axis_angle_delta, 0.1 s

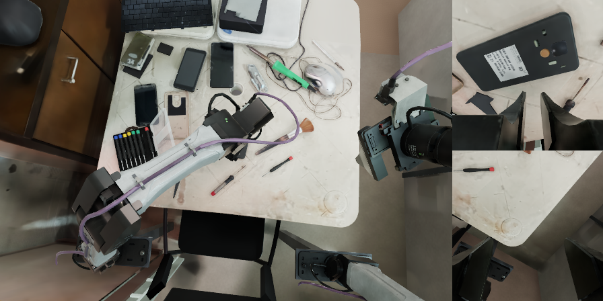R 285 -304 261, 38 24 -89, 56 -83 1, 87. L 305 11 57, 23 -3 -97, -53 -84 -10, 18. Camera 157 -6 766, 20 2 -98, 7 -100 -1

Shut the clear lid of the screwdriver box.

right position: 0.5 1.4 -0.8; rotation: 0.14 -0.11 0.98 7.7
left position: 1.6 4.5 2.4; rotation: 0.41 -0.30 0.86 8.3; gripper: 1.8
